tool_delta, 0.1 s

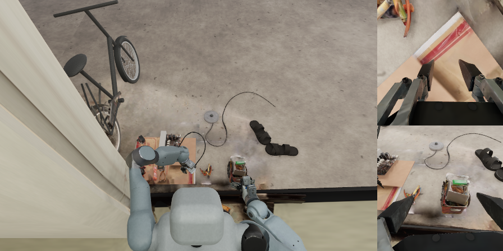R 294 1265 484, -9 57 82, 99 -1 11, 101. L -34 1466 607, 12 99 3, -66 10 -74, 42. Camera 1548, -2 82 57, 100 2 0

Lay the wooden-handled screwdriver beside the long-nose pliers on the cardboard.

R500500500 L518479503503499483499
